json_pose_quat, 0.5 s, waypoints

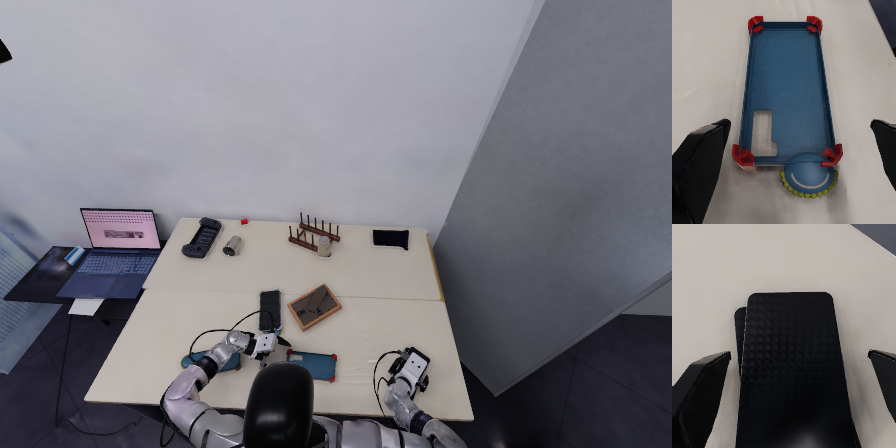R 225 -344 53, 62 -52 -58, -64 -77 0, 81. L 253 69 67, -11 -84 -53, -99 12 1, 82. Camera -101 -68 1036, 70 -3 -71, -2 -100 2
{"right": {"position": [0.225, -0.344, 0.053], "rotation": [0.157, 0.836, -0.302, 0.430], "gripper": 0.081}, "left": {"position": [0.253, 0.069, 0.067], "rotation": [0.367, 0.581, -0.653, 0.318], "gripper": 0.082}}

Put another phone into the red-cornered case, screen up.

{"right": {"position": [0.230, -0.344, 0.047], "rotation": [0.158, 0.834, -0.300, 0.434], "gripper": 0.083}, "left": {"position": [0.256, 0.102, 0.082], "rotation": [0.402, 0.564, -0.631, 0.350], "gripper": 0.083}}
